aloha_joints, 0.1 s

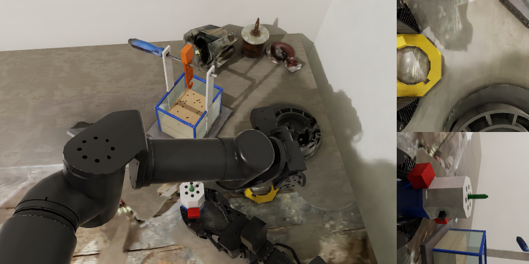R joints -2 -22 44 -97 -12 -2 13, 385 110 33, 53 83 -18, 85 -53 0, 53. L joints 104 172 78 -74 159 -3 72, 465 -51 3, 12 4 -99, 35 -94 0, 90. Camera 150 59 777, 50 8 -86, 15 -99 0
[1.810, 3.008, 1.361, -1.283, 2.769, -0.050, 1.257, 0.85, -0.036, -0.392, 0.772, -1.688, -0.210, -0.030, 0.228, 0.50]

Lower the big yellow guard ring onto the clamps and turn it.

[1.812, 3.012, 1.361, -1.287, 2.768, -0.056, 1.259, 0.45, -0.036, -0.392, 0.772, -1.688, -0.210, -0.030, 0.228, 0.11]
